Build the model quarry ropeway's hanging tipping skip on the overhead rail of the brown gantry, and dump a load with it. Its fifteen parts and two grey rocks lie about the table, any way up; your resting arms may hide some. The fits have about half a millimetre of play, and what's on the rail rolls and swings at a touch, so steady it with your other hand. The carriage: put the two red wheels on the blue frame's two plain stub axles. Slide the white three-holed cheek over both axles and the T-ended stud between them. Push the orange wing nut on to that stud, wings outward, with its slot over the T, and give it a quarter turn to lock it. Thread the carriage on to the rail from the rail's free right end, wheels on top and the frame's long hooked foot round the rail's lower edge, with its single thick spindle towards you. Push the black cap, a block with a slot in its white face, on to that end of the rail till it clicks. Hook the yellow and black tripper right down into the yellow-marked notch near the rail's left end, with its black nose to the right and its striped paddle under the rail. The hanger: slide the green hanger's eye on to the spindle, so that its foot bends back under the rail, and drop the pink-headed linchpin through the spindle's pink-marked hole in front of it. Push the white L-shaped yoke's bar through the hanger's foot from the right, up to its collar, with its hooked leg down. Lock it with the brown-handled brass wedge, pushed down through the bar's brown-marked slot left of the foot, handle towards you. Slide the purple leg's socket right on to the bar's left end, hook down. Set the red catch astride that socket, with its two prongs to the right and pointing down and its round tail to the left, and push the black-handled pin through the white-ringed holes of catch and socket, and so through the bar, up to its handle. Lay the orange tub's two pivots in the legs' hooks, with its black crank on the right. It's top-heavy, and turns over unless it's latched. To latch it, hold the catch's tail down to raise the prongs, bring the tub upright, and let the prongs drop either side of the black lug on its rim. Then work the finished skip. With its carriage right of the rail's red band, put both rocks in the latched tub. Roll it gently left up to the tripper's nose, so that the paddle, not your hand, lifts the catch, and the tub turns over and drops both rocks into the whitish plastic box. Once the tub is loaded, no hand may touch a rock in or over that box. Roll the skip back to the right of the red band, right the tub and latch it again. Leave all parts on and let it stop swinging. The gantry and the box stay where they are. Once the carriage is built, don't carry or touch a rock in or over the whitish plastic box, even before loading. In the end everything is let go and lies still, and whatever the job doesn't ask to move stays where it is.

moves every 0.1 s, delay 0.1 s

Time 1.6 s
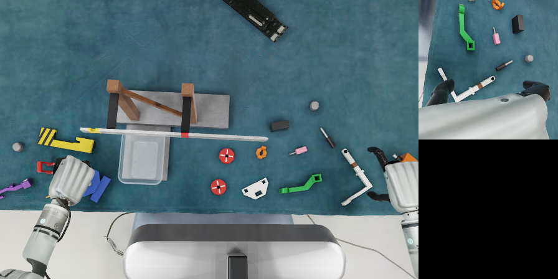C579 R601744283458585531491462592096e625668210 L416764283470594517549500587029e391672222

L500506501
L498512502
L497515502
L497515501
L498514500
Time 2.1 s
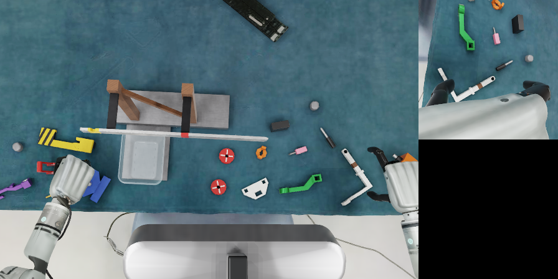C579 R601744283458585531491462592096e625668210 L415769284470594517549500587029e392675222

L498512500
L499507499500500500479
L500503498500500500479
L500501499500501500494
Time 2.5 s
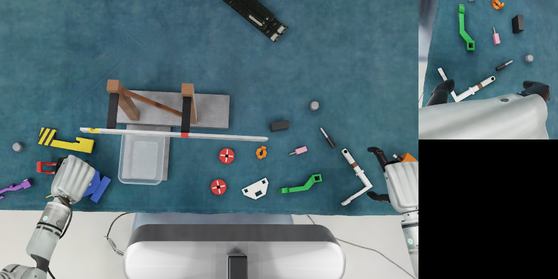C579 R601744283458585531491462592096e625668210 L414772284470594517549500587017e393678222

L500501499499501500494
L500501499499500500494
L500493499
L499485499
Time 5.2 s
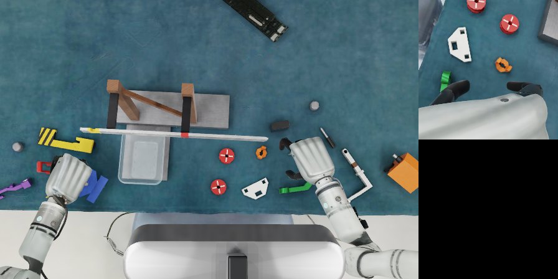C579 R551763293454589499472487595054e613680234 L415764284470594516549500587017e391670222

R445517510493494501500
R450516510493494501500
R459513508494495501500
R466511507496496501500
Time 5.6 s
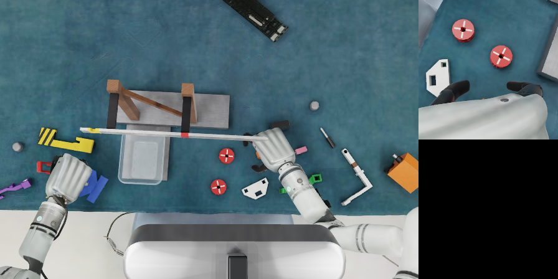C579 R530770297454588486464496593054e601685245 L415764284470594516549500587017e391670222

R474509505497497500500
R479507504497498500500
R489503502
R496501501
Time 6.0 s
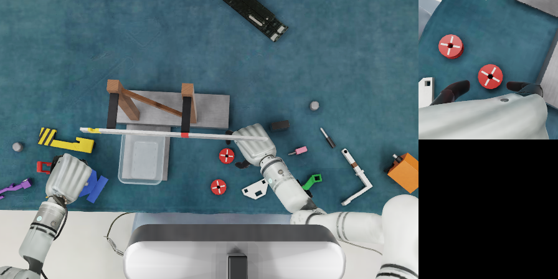C579 R520773299454587480461500592054e594686250 L415764284470594516549500587017e391670222

hold
hold
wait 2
R496508499
R493516498
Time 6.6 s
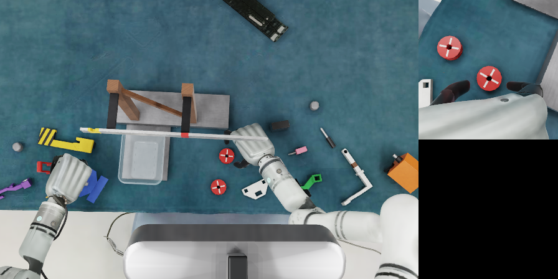C579 R520774299454587480461500592054e593687250 L415764284470594516549500587017e391670222

R492519496
R494518496
R497511498500500500488
R500505499500500500488
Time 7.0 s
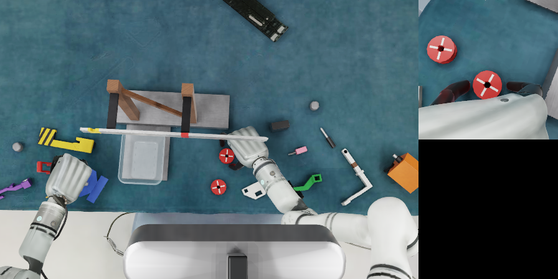C579 R517780299454587480461500592050e590692249 L415764284470594516549500587017e391670222

R501502499501500500483
R501501499500500500487
R501501499500500500490
R501501499500500499490
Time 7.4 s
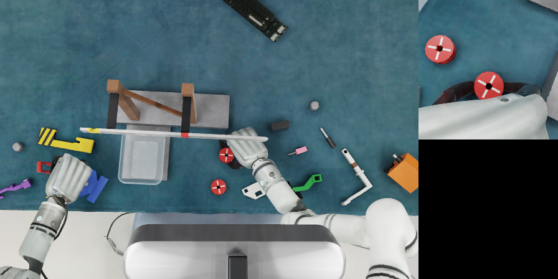C579 R517780299454587481461499592040e589693248 L415764284470594516549500587017e391670222

R501501499500500499490
R501493499
R501485499
R499479501
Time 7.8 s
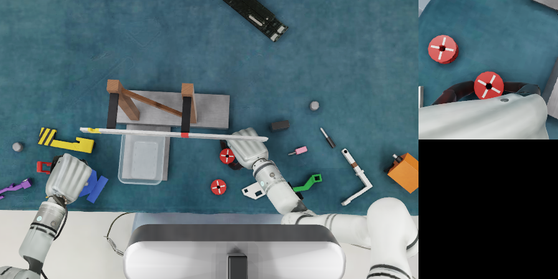C579 R517779298455587480461501592040e590692249 L415764284470594516549500587017e391670222

R499477503
R499485502
R499493503
R499498501
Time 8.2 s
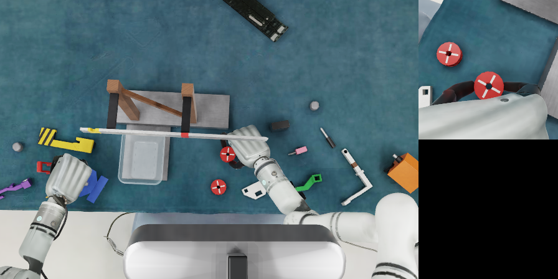C579 R517773298455587480461500592040e592687251 L415764284470594516549500587017e391670222

R499498501
R499498501
R499498501
R499498502
R500499501
hold
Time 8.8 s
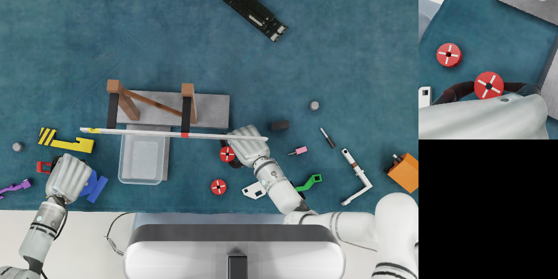C579 R517773298455587481461500592040e593687250 L415764284470594516549500587017e391670222

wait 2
R503493497496502506490 L504491499505505503490
R506486493493505512490 L508482498509510507490
R512476491488509517490 L515472496514516512490
R513469488483511522490 L521464495517520515490
R515463491480511524490 L529463495519523516490
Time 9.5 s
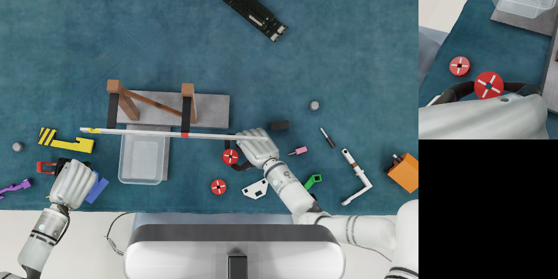C579 R519765295435572475470506595040e600684246 L419755284463585537564495576017e391670220

R515461492478511524490 L532465496521523518490
R512462494479510521490 L537471496522523518490
R508465493480509520490 L541476496522523518490
R500472490484509517490 L546482497522523518490
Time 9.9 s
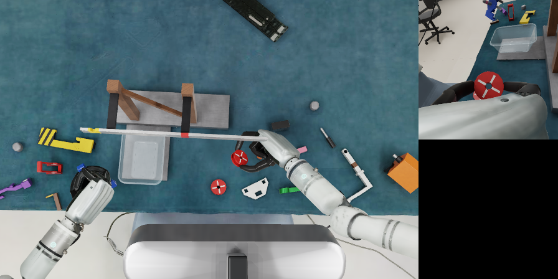C579 R524750292412537471480527594040e612675238 L433741283461556573587496549017e391671220

R496479488487509514490 L549485498522522517490
R489491487492505510490 L551491498523521517490
R488501489497503505490 L553496499523521517490
R491503493498501503490 L555501498524520516490
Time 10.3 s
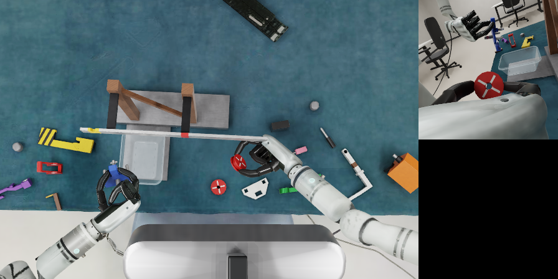C579 R522743288404516476484538591040e616674233 L452735282478518596597510520017e394677225

R496502496 L555502497525519516490
L555506495525518516490
L554508495525518516490
L553510493526517517490
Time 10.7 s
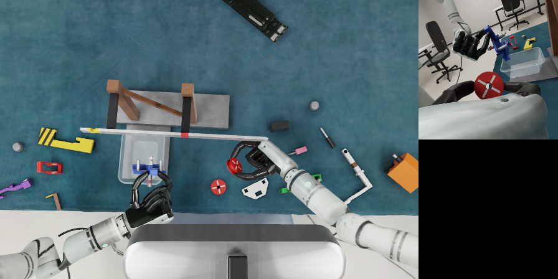C579 R520744286404514476483539591040e615676233 L474736281505478597595530502017e401685232

L552509492527517517490
L549510491526517518490
L546509490527517519490
L540508489526516519490
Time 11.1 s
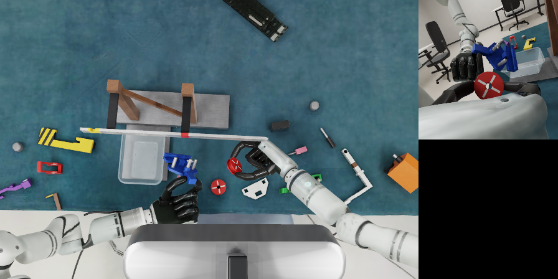C579 R520744286404514476483539590040e615676233 L495740277537448577584555497017e408689239

L535507488524515519490
L527505489519512516490
L521504492516510514490
L514503494511508511490
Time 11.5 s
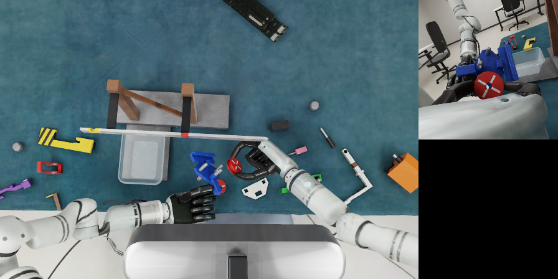C579 R520744286404514476483539590040e615676233 L508742273564440547567574503017e412685245

L510502496508506509490
L505501497505503505490
hold
hold
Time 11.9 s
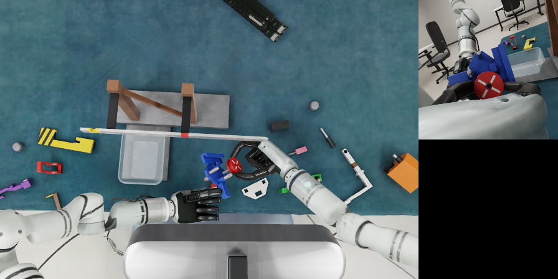C579 R520744286404514476483539590040e615676233 L512742271573442537560580506017e413682248

hold
hold
R501499500501501500490
R503497500501502500490
R500499499
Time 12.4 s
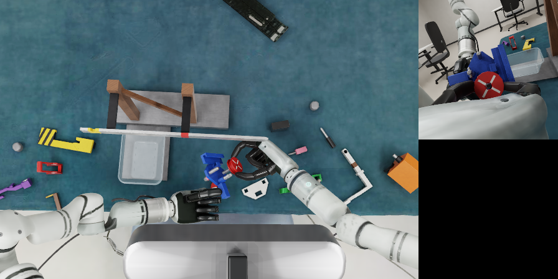C579 R521744286404514477484539591040e615676233 L512742271573442536560580506017e413682248

R497503498
R495505497
R495504497
R497503498
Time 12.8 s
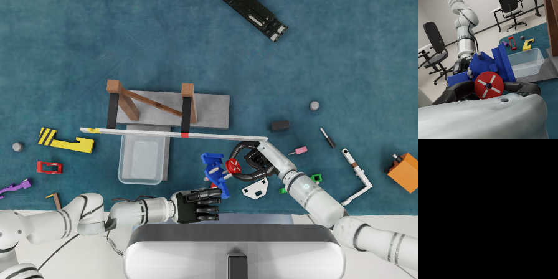C579 R519744286404514478485538591040e615677233 L512742271573442536560580506017e413682247

R499502499
hold
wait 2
R497503498
R494505496501500500490
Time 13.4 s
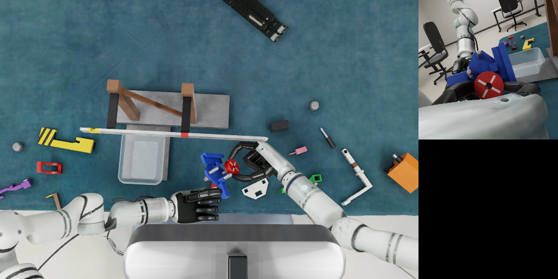C579 R519745285404514478485538591040e615678233 L512742271573442536560580506017e413682247

R495504497501500501525
R498501499500500501525
R500500500500500500511
hold
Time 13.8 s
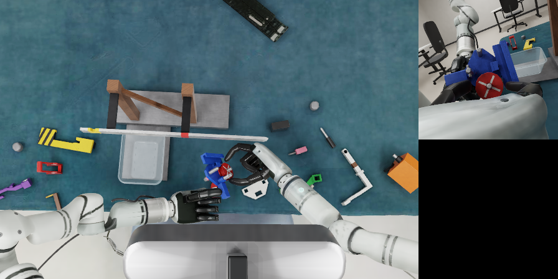C579 R517746284404514478484538591051e614680233 L512742271573442536560580506017e413682247

hold
hold
R510496503
R521493507
R516509504508495493509
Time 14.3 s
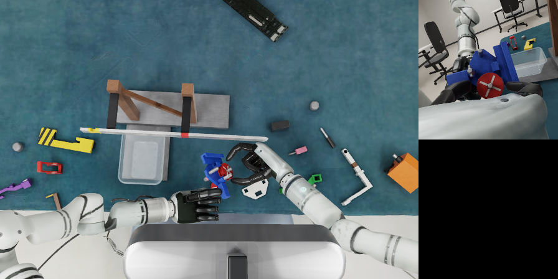C579 R519745285404513477484538591051e615680232 L512742271573442536560580506017e413682247

R506526498516489486509
R494537491519485484506
R490542490520485482500
R488540489518486483500
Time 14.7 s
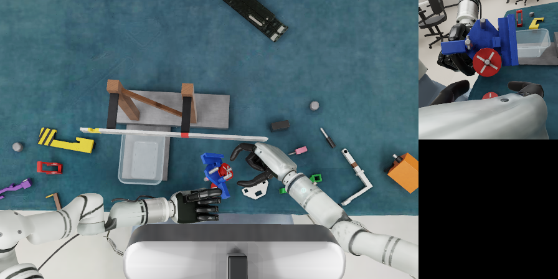C579 R521756284414539468474520595056e614685229 L512742271573442536560580506017e413682247

R488536490517487485500
R491530493515489488500
R492526493512491490500
R494519495509493492500
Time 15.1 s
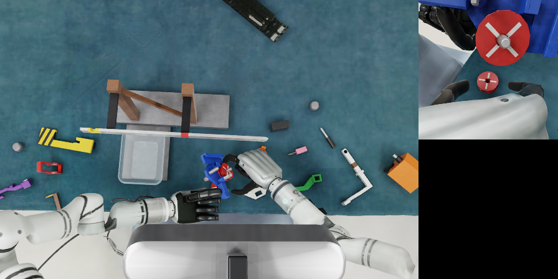C579 R517769281430564466460504591056e608694230 L512742271573442536560580506017e413682247

R494515496507495494500
R497508499504497497500
R498502499
hold
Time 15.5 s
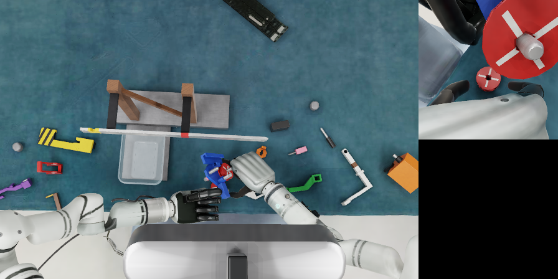C579 R516774279437571468454500589056e605697231 L512742271573442536560580506017e413682247

hold
hold
R495508497
R490515495
R489517493
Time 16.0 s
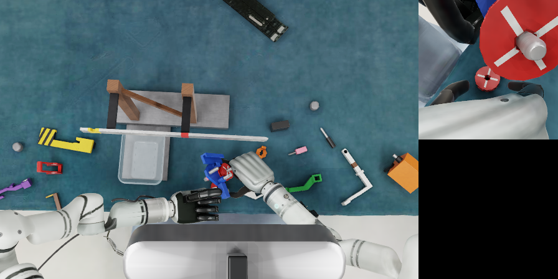C579 R515776279437571468454500589056e604699231 L512742271573442536560580506017e413682247

R490515494
R494509497500500500464
R498503498500500500464
R501500500500500500487
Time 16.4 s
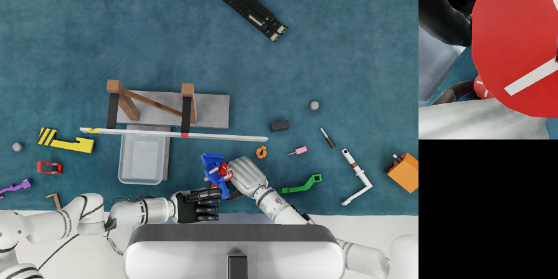C579 R511781277437571467454500589042e600703230 L512742271573442536560580506017e413682247

R500500500500500500491
R500500500500500500491
R500500500500500500491
R500493500
R500485500
R500480501
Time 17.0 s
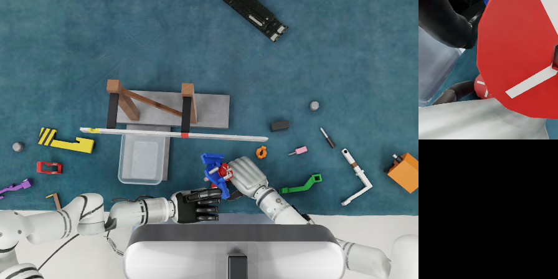C579 R511779277438571467454500589040e601702230 L512742271573442536560580506017e413682247

R500479501
R499486501
R499494501
R499497501
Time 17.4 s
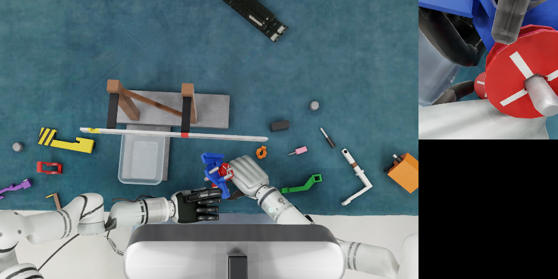C579 R512774277438571467454501589040e604698231 L512742271573442536560580506017e413682247

R499497502
R499498502
R499498501
R499498501
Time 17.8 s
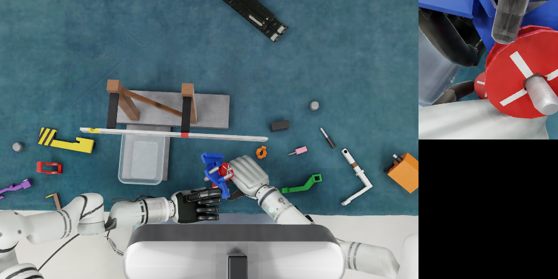C579 R512774277438571467454501589040e604698232 L512742271573442536560580506017e413682247

R499498501
R499498501
R499498501
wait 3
R503498506497505502490 L500502500
R508497512494510503490 L500502500
R517491523489516508490 L500502499
R524488527486520511490
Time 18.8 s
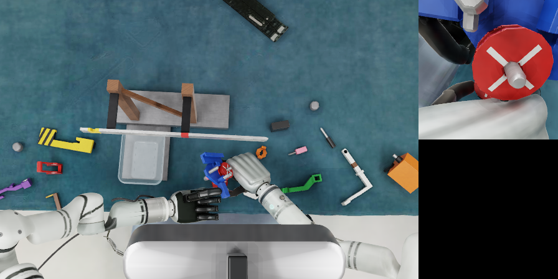C579 R513771281431565470463504593040e604697231 L512743271573443537559580506017e413682248

R528481526484520514490 L501497500
R526473524483520518490 L501497500
R523467520483518520490 L501498500
R517463514482516521490
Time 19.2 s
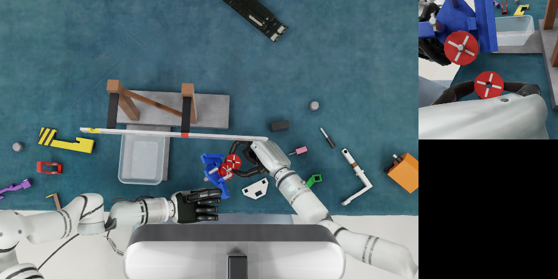C579 R521759292410540481487519597040e610691230 L512743271573443537560580506017e413682248

R508460505482514519490
R501458498482513518490
R491462489484510514490
R487468484486508510490
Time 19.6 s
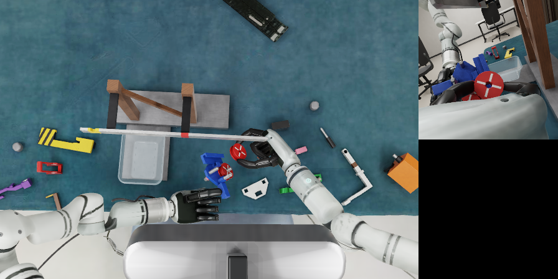C579 R522741294401508494498540592040e614681231 L512742271573442536560580506017e413682248

R484479481488506507490
R485487482490505504490
R487499486494503501490
R489507490496501500490
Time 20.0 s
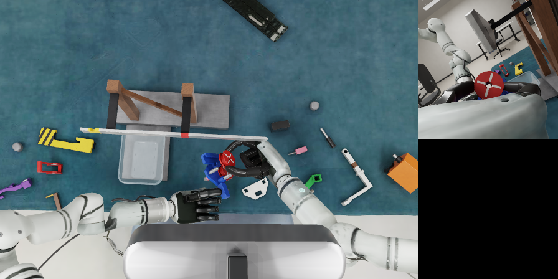C579 R515731287400498501500552585040e613675237 L512742271573442536560580506017e413682247

R495510494497501500490
R500507497
R503507499
R504507499
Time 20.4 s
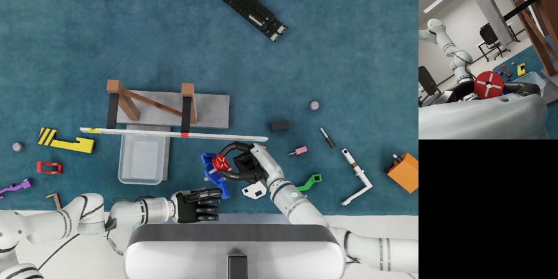C579 R512731286400497502500553585040e611677239 L512742271573442536560580506017e413682247

R504507499
R504507499
R503505499
R502503500
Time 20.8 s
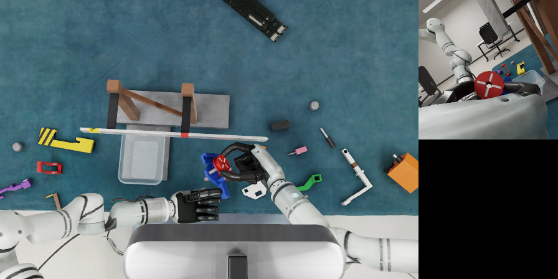C579 R512732285400498502501554584040e611677238 L512742271573442536560580506017e413682247

hold
hold
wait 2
R500500499501499500490
R500501498
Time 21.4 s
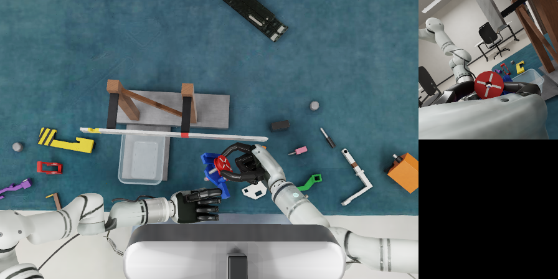C579 R513733285400498502501554584040e611677238 L512742271573442536560580506017e413682247

R499503497
R496503497
R495504497
R494503498
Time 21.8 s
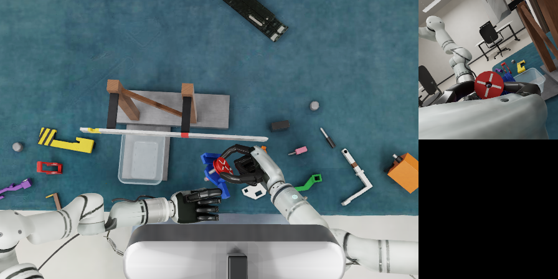C579 R512734284400498502501554584040e611679238 L512742271573442536560580506017e413682247

R496502498
hold
hold
hold
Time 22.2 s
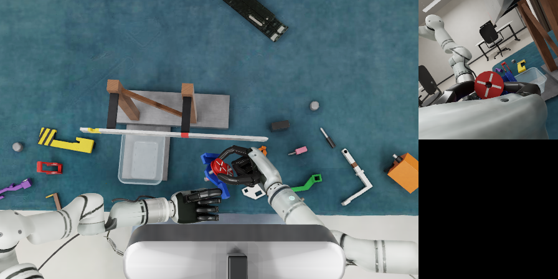C579 R511734284400498502500554584040e610680238 L512742271573442536560580506017e413682247

R497502498500499499490
R494505497
R495504497500499500525
R498502499500499500525
R500500500500500500512
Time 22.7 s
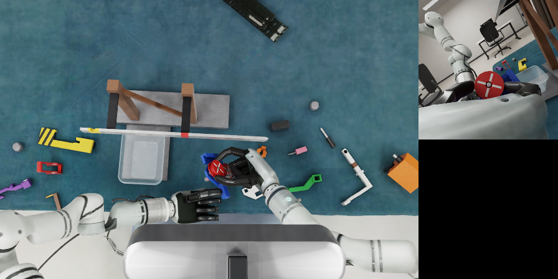C579 R509736283400499501500554584046e609681239 L512742271573442536560580506017e413682247

hold
hold
hold
hold
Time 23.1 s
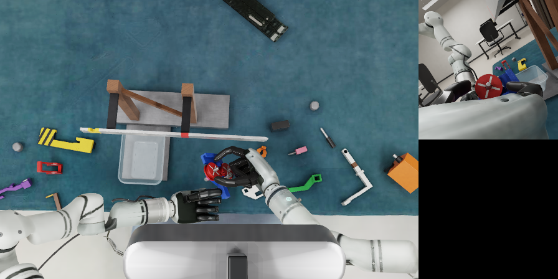C579 R509736283400499501500554584052e610681238 L512742271573442536560580506017e413682247

R511497501
R523495504
R536505508508500493507
R542516509515499486507
R538527501518494481505
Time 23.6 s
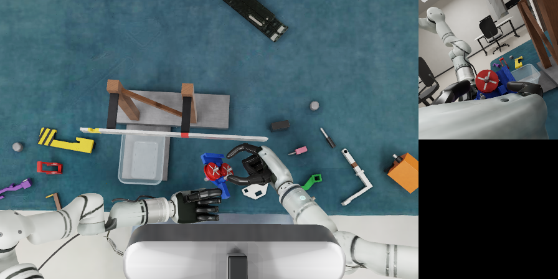C579 R519736285400505500502547588054e615678233 L512742271573442536560580506017e413682247

R530530494520489477500
R523534489520486478500
R520535488519484479500
R519539488516483480500
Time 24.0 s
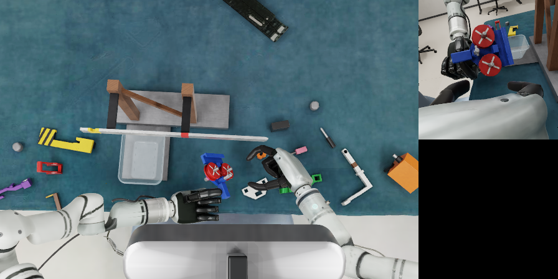C579 R530748283408537489496519598055e618682224 L512742271573442536560580506017e413682247

R517539489514482481500
R516538491512482484500
R515535492510483487500
R515533495507486489500
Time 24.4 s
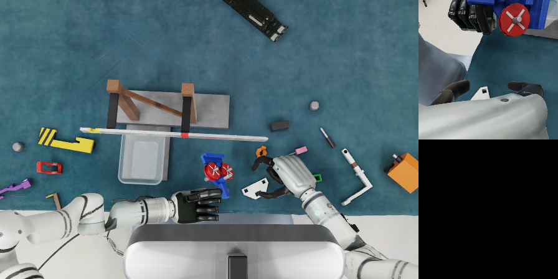C579 R536762279424560477473503596055e618685221 L512742271573442536560580506017e413682247

R513529496505488491500
R511521498505490493500
R509516499503492495500
R504509500502496497500
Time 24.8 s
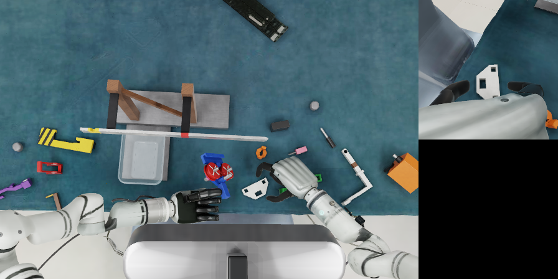C579 R541773277435570470458500591055e616686224 L512742271573442536560580506017e413682247

R502503501
hold
hold
hold
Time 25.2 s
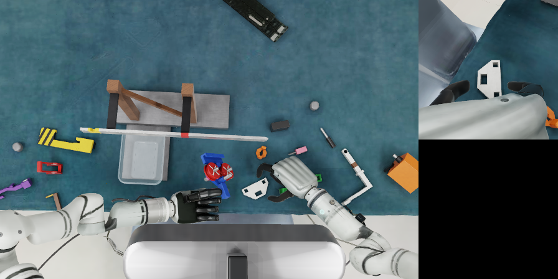C579 R542774277437571470456500590055e615687226 L512742271573442536560580506017e413682247

R495507498
R491515496
R489517495
R490515495
R494509497499500501464
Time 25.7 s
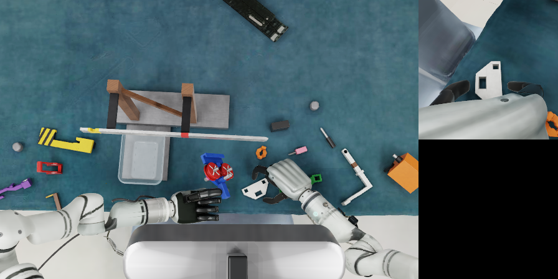C579 R539779276437572470456499590055e613691225 L512742271573442536560580506017e413682247

R498503499499500501464
R500501501501499499487
R500500500501499499490
R500500500500500500490
